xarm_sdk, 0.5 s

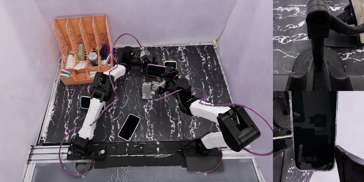R 375 -133 181, 85 49 -19, 28 -11 95, 76. L 529 -82 58, 1 -99 -13, -100 -1 -1, 16. Camera -183 17 957, 50 1 -86, -2 -100 -3
right.set_servo_cartesian([374.8, -132.7, 180.8, 101.5, -13.2, 117.0])
right.set_gripper_position(730)
left.set_servo_cartesian([529.1, -82.0, 58.3, -175.9, -82.8, -93.4])
left.set_gripper_position(154)

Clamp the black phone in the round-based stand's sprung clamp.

right.set_servo_cartesian([398.9, -100.5, 217.6, 88.2, 0.7, 130.0])
right.set_gripper_position(336)
left.set_servo_cartesian([520.4, -75.8, 30.0, -201.8, -80.4, -68.2])
left.set_gripper_position(0)
